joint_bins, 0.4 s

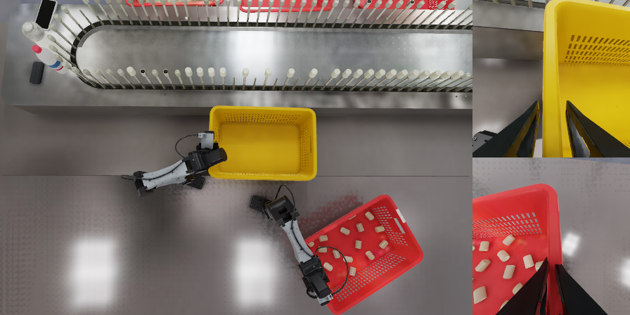R joints -133 81 65 -31 -7 5, -256 -538 204, -37 -58 -72, -74 66 -15, 9. L joints -50 54 56 -69 -33 -63, 193 147 214, 64 9 -76, 30 -95 13, 41. Camera -1 -17 1532, 13 2 -99, 33 -94 2

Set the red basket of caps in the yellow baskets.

135 123 144 106 125 124 0 128 128 128 128 128 128 110
